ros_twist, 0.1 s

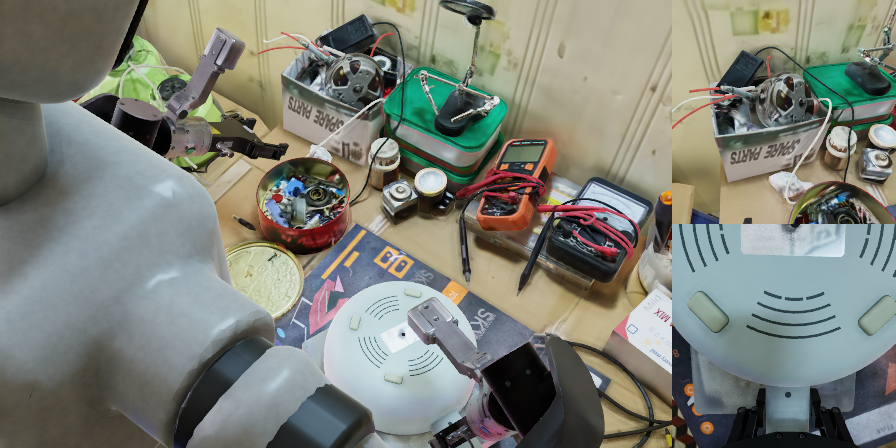R 274 -258 71, 10 24 -97, 93 -37 0, 41. L 467 227 144, 81 -13 -57, -15 -99 2, 71. Camera -109 -360 996, 48 37 -80, 61 -79 0

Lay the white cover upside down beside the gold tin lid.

right_twist: {linear: {x: 0.005, y: -0.002, z: 0.137}, angular: {x: 0.00, y: 0.00, z: 0.00}}
right_gripper: {position: 0.000}
left_twist: {linear: {x: -0.039, y: -0.021, z: 0.050}, angular: {x: 0.01, y: -0.19, z: -0.47}}
left_gripper: {position: 0.071}
